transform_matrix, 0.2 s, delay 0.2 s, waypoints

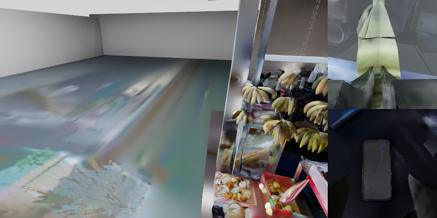R 140 -582 358, 34 -81 -48, -93 -37 -4, 86. L 21 569 455, 6 48 -88, 93 -35 -13, 10. Camera -2254 2560 1298, 89 -19 -41, -21 -98 0
right matrix: 0.147 -0.928 0.343 0.140 -0.455 -0.371 -0.809 -0.582 0.878 -0.037 -0.477 0.358; gripper: 0.086
left matrix: 0.372 0.927 0.055 0.021 0.806 -0.352 0.476 0.569 0.460 -0.132 -0.878 0.455; gripper: 0.010

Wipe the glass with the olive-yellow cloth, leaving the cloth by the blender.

right matrix: 0.146 -0.927 0.346 0.139 -0.455 -0.373 -0.809 -0.581 0.878 -0.039 -0.476 0.359; gripper: 0.087
left matrix: 0.677 0.690 0.257 0.002 0.557 -0.709 0.433 0.592 0.480 -0.150 -0.864 0.455; gripper: 0.000
